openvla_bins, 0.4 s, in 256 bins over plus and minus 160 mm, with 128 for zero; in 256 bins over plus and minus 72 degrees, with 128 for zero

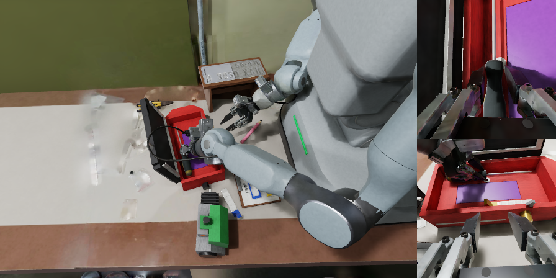R 60 -48 946, -73 52 45, -25 -81 53, 40. L -99 50 976, -44 12 89, 90 -3 44, 27. Camera 911, -1 -54 -84

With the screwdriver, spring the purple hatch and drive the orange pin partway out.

128 128 128 128 128 128 101 136 97 83 115 124 156 0
